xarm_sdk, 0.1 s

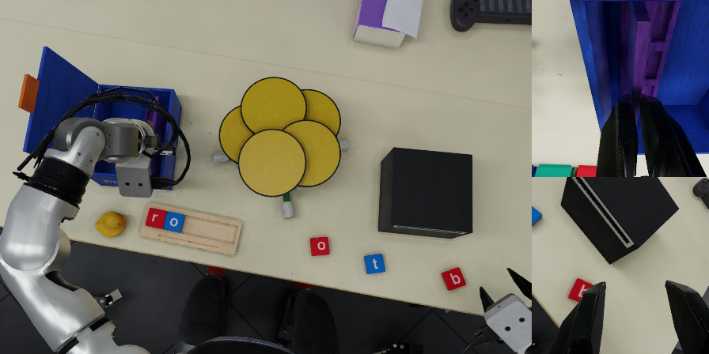R 197 -331 151, 74 28 -62, 64 -57 51, 43. L 352 231 84, 31 3 -95, -9 100 0, 6. Camera 134 -1 846, 24 4 -97, 16 -99 0
right.set_servo_cartesian([196.7, -330.9, 150.5, 140.6, -37.1, 74.5])
right.set_gripper_position(439)
left.set_servo_cartesian([351.6, 231.2, 84.2, -179.9, 18.3, -174.8])
left.set_gripper_position(60)

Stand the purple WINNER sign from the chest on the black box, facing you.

right.set_servo_cartesian([196.7, -331.0, 150.4, 140.7, -37.1, 74.6])
right.set_gripper_position(444)
left.set_servo_cartesian([351.1, 231.0, 86.5, -179.7, 18.2, -174.6])
left.set_gripper_position(0)
